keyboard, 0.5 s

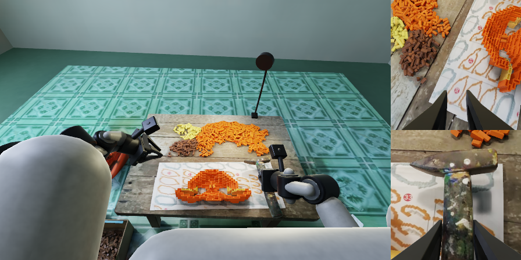R 233 595 351, -13 79 60, 99 11 7, 32. L -129 504 391, 66 71 26, 37 0 -93, 20. Base. Camera 641, -1 71 70, 100 1 0

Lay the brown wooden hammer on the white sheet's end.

R> a2 f14 w4 k2 e10 j3 x20
